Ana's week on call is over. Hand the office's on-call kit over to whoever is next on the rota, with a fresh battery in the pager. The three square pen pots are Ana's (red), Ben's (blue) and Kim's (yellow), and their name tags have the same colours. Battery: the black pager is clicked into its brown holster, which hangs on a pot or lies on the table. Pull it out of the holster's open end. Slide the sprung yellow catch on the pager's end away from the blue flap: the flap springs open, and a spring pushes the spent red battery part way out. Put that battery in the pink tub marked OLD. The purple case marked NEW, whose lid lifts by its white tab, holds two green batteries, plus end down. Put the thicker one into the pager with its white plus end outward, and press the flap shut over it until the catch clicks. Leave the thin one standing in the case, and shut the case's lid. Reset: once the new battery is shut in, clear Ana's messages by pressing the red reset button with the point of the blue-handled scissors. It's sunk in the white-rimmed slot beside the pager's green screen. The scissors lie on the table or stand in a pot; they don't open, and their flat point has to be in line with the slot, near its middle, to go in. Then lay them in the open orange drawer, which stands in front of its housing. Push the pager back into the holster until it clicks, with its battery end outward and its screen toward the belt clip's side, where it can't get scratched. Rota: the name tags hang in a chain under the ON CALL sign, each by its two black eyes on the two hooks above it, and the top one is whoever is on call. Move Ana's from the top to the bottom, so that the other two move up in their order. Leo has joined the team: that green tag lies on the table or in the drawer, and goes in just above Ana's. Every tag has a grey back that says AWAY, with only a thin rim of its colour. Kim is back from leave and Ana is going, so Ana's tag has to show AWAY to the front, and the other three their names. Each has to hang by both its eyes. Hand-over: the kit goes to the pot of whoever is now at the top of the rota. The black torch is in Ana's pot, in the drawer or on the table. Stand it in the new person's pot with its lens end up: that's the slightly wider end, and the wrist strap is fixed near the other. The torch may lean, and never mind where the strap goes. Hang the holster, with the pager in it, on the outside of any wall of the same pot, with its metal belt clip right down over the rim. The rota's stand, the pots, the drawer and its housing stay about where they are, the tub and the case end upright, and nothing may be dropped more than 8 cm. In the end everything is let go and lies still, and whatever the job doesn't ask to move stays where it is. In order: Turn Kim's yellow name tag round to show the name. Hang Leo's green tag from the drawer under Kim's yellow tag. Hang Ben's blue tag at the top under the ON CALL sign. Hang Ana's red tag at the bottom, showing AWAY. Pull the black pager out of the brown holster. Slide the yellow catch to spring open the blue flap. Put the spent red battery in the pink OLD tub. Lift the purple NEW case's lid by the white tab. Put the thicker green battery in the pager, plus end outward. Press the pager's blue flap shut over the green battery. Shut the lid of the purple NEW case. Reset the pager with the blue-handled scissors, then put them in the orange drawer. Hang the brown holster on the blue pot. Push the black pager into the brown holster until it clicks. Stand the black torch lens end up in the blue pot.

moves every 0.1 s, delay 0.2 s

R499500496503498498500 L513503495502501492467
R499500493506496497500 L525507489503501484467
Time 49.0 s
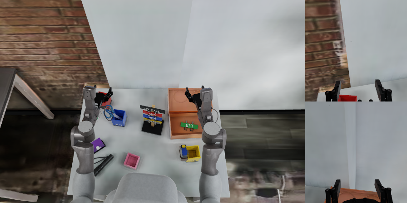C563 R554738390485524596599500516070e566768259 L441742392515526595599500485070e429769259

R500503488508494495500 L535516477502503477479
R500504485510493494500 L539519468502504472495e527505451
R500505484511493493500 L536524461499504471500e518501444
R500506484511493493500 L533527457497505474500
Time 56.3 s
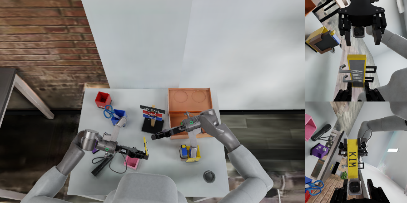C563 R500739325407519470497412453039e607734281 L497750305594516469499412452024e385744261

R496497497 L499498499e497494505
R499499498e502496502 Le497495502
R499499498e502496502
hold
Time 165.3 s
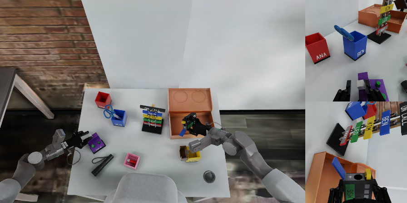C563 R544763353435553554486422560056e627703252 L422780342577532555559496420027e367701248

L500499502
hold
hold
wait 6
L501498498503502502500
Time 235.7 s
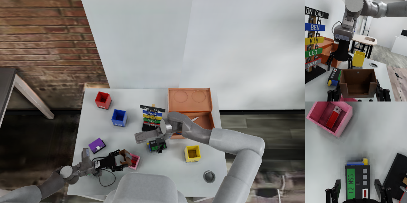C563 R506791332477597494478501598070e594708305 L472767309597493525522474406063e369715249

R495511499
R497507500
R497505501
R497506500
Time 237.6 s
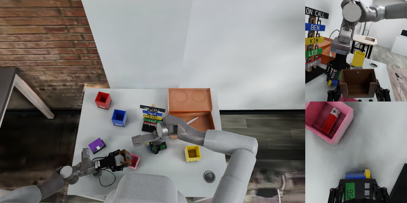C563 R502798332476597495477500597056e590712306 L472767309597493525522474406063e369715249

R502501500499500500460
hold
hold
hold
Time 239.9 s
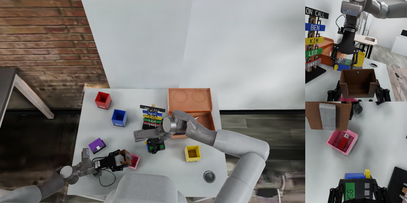C563 R495772325452587488482504598056e599710301 L472767309597493525522474406063e369715249

R468459487495503518490e502521493
R466460487495503518490e498524494
R464460486494503519490
R461462486494503520490
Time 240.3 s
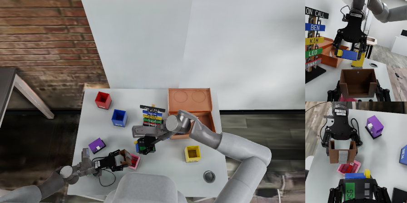C563 R484758321434573485486508599056e600716298 L472767309597493525522474406063e369715249

R460464486493503521490
R458467485491502524490
R457469486489502527490
R466483489488501526490
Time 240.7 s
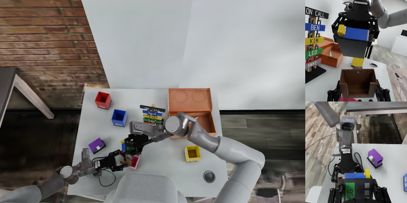C563 R466742315412543482487515598056e597728295 L472767309597493525522474406063e369715249

R476495492488501525490
R488505496490500517490e490532481
R495508497493499511490e492523486
R498502499497500506490
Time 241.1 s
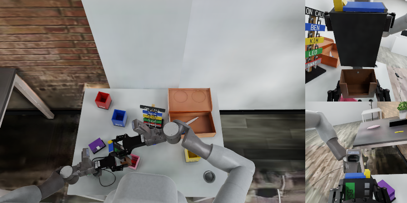C563 R458740313403513478482525595056e593739290 L472767309597493525522474406063e369715249

hold
R499496499
R499496499
R499496499
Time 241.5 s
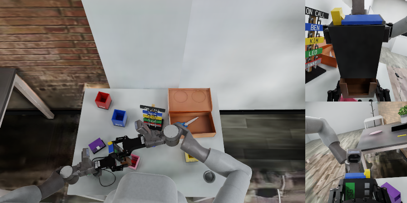C563 R458741313403510478481526595056e592743288 L472767309597493525522474406063e369715249

R499496499
R499497500
R499498500
hold
hold
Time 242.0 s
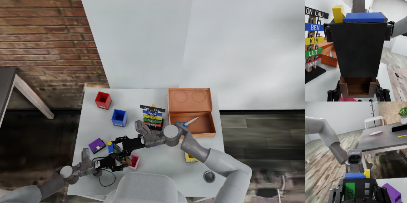C563 R457741313403509478481525595056e593743288 L472767309597493525522474406063e369715249

R501501500
R502504500
R503505500
R504507500
R504509500500499499490
R503508500
R502504500
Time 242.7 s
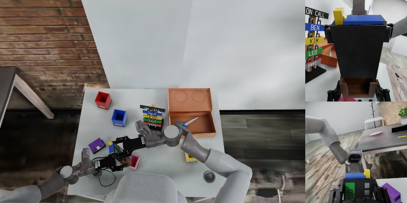C563 R458743313403510477480525595056e593743287 L472767309597493525522474406063e369715249

R502502500
R501502500
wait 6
R502502500
R502504499500499500490
R502505499
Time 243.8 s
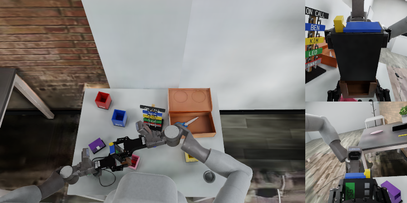C563 R459743313403510477480525595056e593743287 L472767309597493525522474406063e369715249

R502505500
R502504499
R502505499
R501505500
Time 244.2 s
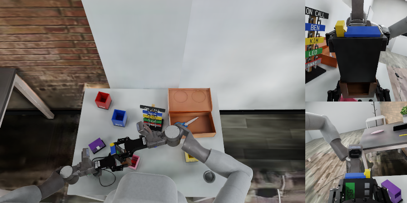C563 R460745312403509476479525595056e593743287 L472767309597493525522474406063e369715249

R501504500
hold
hold
hold
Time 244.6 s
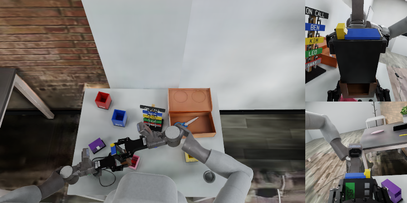C563 R460746312403510476479525595056e594743286 L472767309597493525522474406063e369715249

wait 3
R503508499
R506515498
R507518497
R506514498
R505510498
R504508498
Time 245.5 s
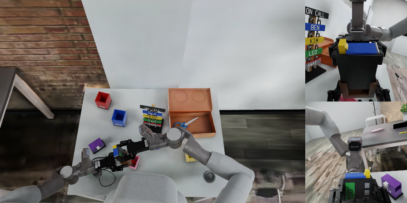C563 R462752311403510476479526594056e595744284 L472767309597493525522474406063e369715249

R503506499
R503506499
R502504499
R502504499
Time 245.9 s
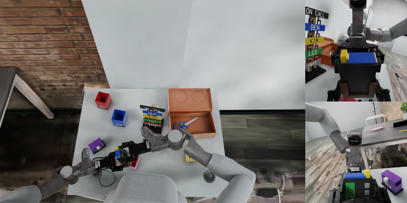C563 R464755311403510476480526594056e596744283 L472767309597493525522474406063e369715249

R502504499
R502503499
R501503500
R501502500
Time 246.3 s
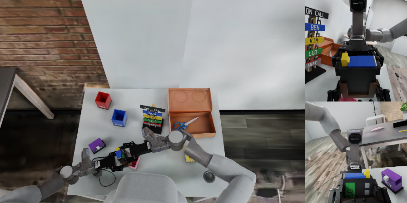C563 R464756310403509476479525595056e596744282 L472767309597494524522474406063e369715249

R501502500
R501502500
R501502500
R501502500
R501502500
R501502500
R501502500
R501502500
R501502500
R501502500
R501502500500500500516
R501502500500500500516
R500502500500500499513
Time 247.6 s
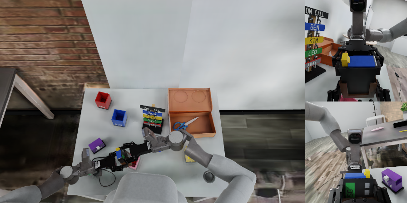C563 R464756310403509476479525595056e597744282 L472767309597494524522474406063e369715249

R499498500
R498496500
R498496500
R498496500
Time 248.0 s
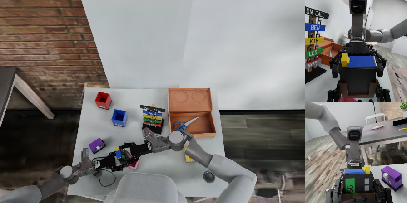C563 R465758310403511476480526594070e597744282 L472767309597493525522474406063e369715249

R498496500
R498496500
R507495502
R516495504
R528495508
R535495509501501500500
R540495509503502499500 L497502509501493503490
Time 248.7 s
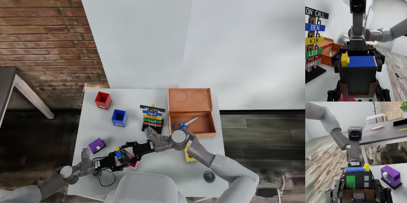C563 R471756311404510476479526594070e601742280 L472767309597493525522474406063e369714249

R541496507504503498500 L493504518503486506490
R541497506504503498500 L487500529504480507490
R542497505503503498500 L484498539505475507490
R542497504504503497500 L482495545506473507490
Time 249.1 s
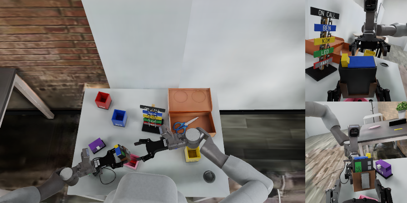C563 R489755315403514480483521596070e612733273 L468768320588501547547482413063e368713249

R542497503504503497500 L483494546505473507490
R542497502504503497500 L485495547501472507490
R542498502505503496500 L487495545499472507490
R542498501505503496500e515478475 L491496541497474507490
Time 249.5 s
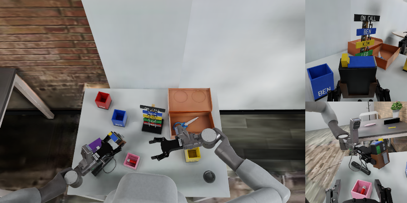C563 R506754316403519485488516598070e620724264 L459768340560508580580494440063e369716249

R542498501504503497500e513477476 L494498538494474506490
R538499501504503497500 L498500531492477505490
R536499503504503497500 L502500524492480504490
R526499502502502498500 L503499516494486502490e520537509
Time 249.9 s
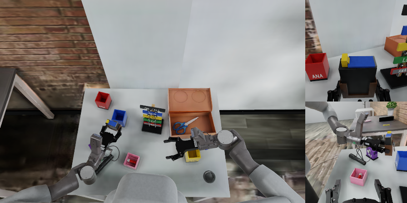C563 R522753316403524490492510599070e625716257 L454771355525523594597500474063e374728252

R518500502501502498500 L506498510496492500490e516527506
R508499501 L502500505498496500490
R503499500 L502499502
hold
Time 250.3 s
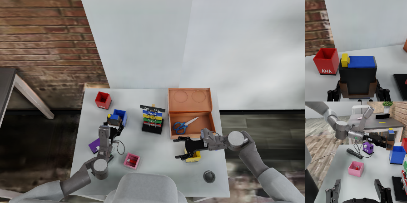C563 R528753317404526492494509599070e626711253 L455771358514529595599500485063e379737255

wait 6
L501501497
L501503495
L502508495
L501511497
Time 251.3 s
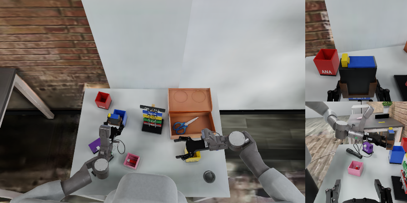C563 R528753317404526492494508599070e626711253 L455771358514528595599501485063e379738255

L501513499
L501514500
L501514500
L500514499
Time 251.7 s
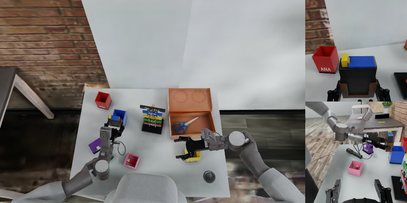C563 R528752317404526492494508599070e626711253 L455774358514528595599501485063e380739255

L501514499
L501513499
L501511498
L501510498
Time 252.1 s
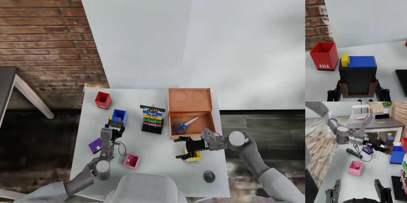C563 R528752317404526492494508599070e626711253 L455779358514528595599501485063e381741254

L501510499
L501510499
L500508498
L501505498
